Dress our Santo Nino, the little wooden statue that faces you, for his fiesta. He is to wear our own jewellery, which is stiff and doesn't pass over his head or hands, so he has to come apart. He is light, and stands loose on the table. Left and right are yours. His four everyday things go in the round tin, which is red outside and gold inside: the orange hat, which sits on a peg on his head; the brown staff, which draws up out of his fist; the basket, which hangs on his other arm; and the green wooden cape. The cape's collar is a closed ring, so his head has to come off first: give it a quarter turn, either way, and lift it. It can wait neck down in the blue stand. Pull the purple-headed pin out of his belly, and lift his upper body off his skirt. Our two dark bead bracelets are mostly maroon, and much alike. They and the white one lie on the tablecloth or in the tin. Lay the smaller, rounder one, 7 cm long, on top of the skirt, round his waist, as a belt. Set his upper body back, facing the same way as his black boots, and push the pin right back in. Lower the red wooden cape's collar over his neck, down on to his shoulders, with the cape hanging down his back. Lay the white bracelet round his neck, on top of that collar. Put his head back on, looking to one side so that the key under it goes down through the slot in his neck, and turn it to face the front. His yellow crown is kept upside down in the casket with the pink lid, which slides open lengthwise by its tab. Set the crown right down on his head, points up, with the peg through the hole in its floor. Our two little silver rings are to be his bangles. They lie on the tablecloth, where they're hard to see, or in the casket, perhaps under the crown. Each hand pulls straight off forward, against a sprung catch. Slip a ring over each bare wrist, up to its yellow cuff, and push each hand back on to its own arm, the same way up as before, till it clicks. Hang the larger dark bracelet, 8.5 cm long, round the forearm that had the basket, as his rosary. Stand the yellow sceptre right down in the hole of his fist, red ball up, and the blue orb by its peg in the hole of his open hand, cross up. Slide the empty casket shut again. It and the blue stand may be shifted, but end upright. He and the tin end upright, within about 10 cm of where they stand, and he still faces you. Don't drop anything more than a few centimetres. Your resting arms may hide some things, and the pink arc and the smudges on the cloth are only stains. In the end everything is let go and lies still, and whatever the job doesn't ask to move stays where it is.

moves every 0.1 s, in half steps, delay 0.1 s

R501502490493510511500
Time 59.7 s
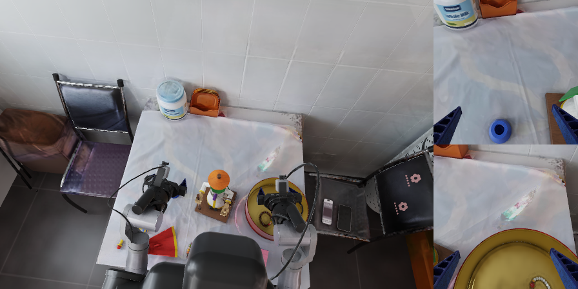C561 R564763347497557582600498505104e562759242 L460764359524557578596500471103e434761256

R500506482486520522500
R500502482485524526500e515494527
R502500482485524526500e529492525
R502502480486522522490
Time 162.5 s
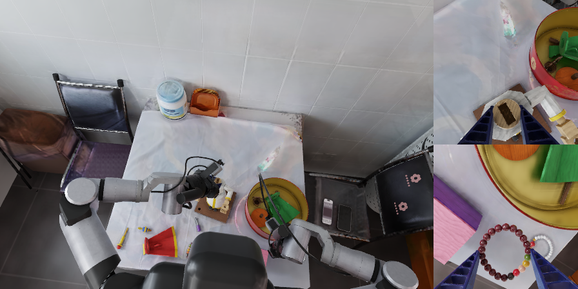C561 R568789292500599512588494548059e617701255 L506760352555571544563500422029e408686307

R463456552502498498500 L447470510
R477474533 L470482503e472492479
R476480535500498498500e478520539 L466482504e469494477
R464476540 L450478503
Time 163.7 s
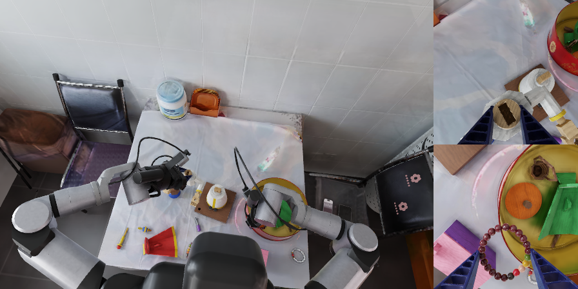C561 R547776317500599512585494552059e600705282 L477749355555571544562500422029e389675288

R447492550500496502500 L435470515
R471496529e475480527 L463482510
R471496529500498502500e474476525 L488492505
R462496542500496502500
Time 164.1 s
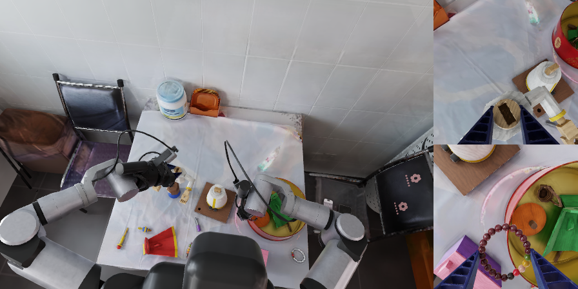C561 R539775325498599513584494554059e592704289 L468745357555571545563500422029e386673283

R449494550498496504500 L502496500
R469498529 L502496500
R469496531500498502500
R456496541
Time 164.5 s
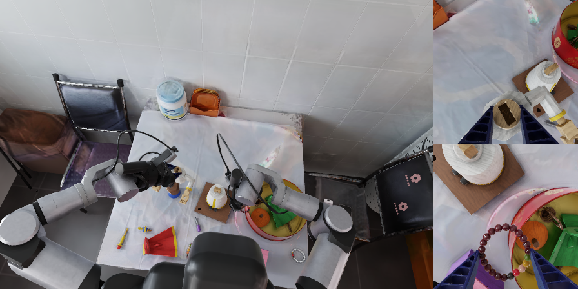C561 R530774333496599513583496556059e584703294 L468745357555571545563500422029e385673283

R447492548500496502500e445484530
R471496529e468482517
R471494531500498502500
R456494539500496504500
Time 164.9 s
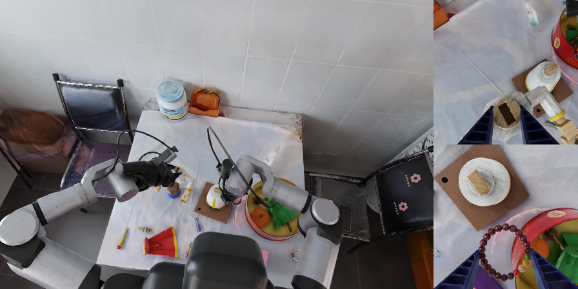C561 R522773341494599513581497559059e575701299 L468745357555571545563500422029e385673283

R444490544500496504500
R467494528
R470496519500498504500
R466496520
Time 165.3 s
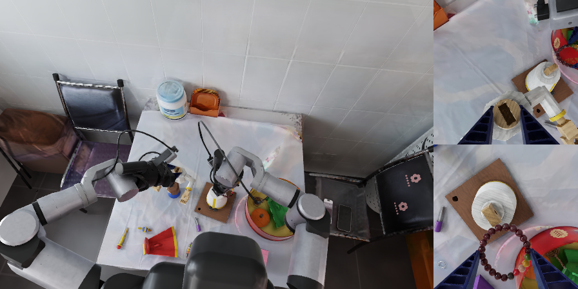C561 R514772347492599513579498561059e567700302 L468745357555570545563500422029e385673283

R464494518500498504500
R473496515
R479498510500498502500
R485498506
